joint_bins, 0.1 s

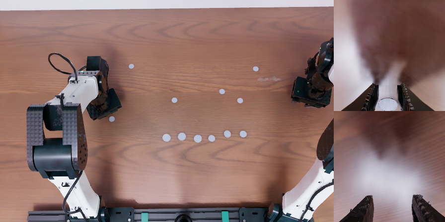R joints -18 118 86 -60 0 0, 358 -370 55, -2 0 -100, -31 -95 0, 38. L joints 0 114 68 -44 1 -26, 343 258 13, 1 1 -100, 46 -89 -1, 15. Camera 30 25 906, 33 4 -94, 0 -100 -4

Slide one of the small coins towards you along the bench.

128 128 128 128 128 128 102 125 124 123 128 128 125 40
